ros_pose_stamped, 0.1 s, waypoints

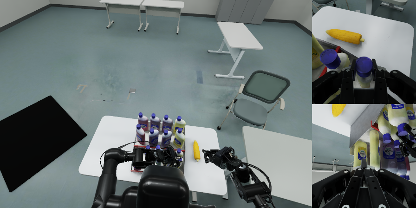R 364 -301 309, 63 47 -61, -60 80 0, 0. L 339 -158 185, 25 -73 -64, -95 -31 -1, 31. Camera -42 8 1223, 65 4 -76, 9 -100 3
right_pose: {position: {x: 0.3643, y: -0.3006, z: 0.3093}, orientation: {x: -0.282, y: 0.853, z: 0.138, w: 0.417}}
right_gripper: {position: 0.0000}
left_pose: {position: {x: 0.3391, y: -0.1580, z: 0.1849}, orientation: {x: 0.733, y: -0.531, z: 0.346, w: 0.247}}
left_gripper: {position: 0.0312}

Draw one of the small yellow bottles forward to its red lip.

right_pose: {position: {x: 0.3638, y: -0.3000, z: 0.3094}, orientation: {x: -0.286, y: 0.850, z: 0.139, w: 0.420}}
left_pose: {position: {x: 0.3392, y: -0.1573, z: 0.1876}, orientation: {x: 0.735, y: -0.531, z: 0.344, w: 0.244}}
left_gripper: {position: 0.0104}
